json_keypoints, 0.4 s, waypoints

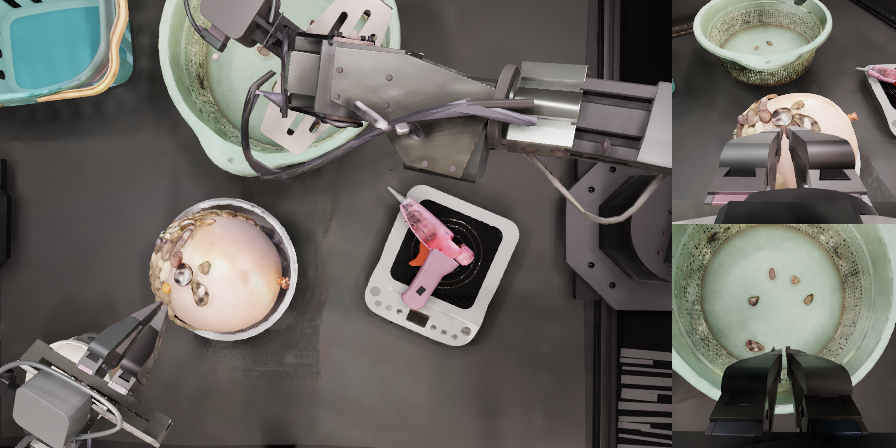R 167 -73 149, 32 23 -92, 81 -57 14, 2. L -86 94 180, 74 -40 -54, -47 -88 1, 2. Camera 22 -132 689, -3 8 -100, 0 -100 -8
{"right": {"points": [129.5, -100.6, 259.1, 158.5, -66.8, 147.1, 176.2, -79.4, 150.1]}, "left": {"points": [-174.2, 142.3, 245.0, -90.7, 84.4, 180.3, -80.4, 103.5, 180.1]}}

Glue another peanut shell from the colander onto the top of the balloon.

{"right": {"points": [218.1, -8.6, 188.8, 222.9, 18.9, 71.6, 242.0, 7.9, 71.9]}, "left": {"points": [-171.2, 166.9, 198.0, -90.6, 84.0, 164.2, -76.7, 100.1, 164.5]}}
